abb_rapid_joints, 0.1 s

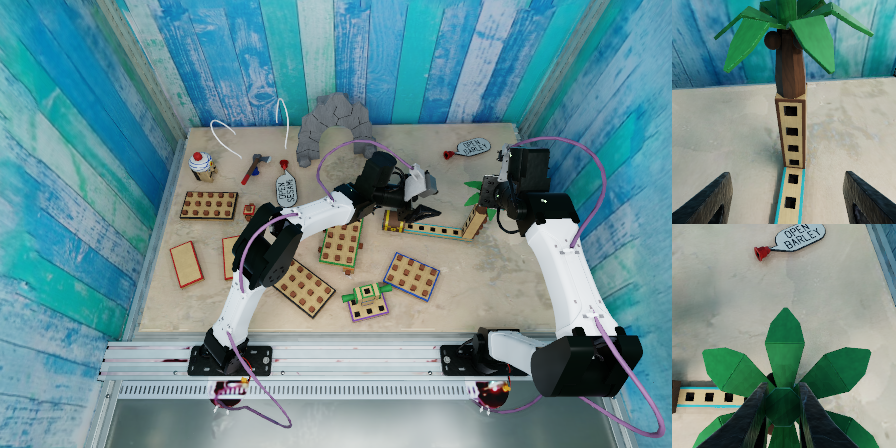R joints 0 68 67 -44 6 7, 338 -322 242, 69 -11 -71, -16 -99 0, 15. L joints -45 127 95 9 42 19, 345 -200 169, 0 -96 -29, -100 1 -4, 59. Camera -152 25 943, 49 2 -87, 0 -100 -2
T_ROB_R: MoveAbsJ [0.4,68.1,66.8,-44.1,6.5,6.5], vmax, fine, tool0;
T_ROB_R: g_MoveTo 14.7;
T_ROB_L: MoveAbsJ [-44.8,126.7,95.1,8.6,42.5,19.0], vmax, fine, tool0;
T_ROB_L: g_MoveTo 59.1;

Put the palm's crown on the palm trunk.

T_ROB_R: MoveAbsJ [0.4,68.2,64.8,-48.3,6.2,6.8], vmax, fine, tool0;
T_ROB_R: g_MoveTo 0.0;
T_ROB_L: g_MoveTo 59.8;
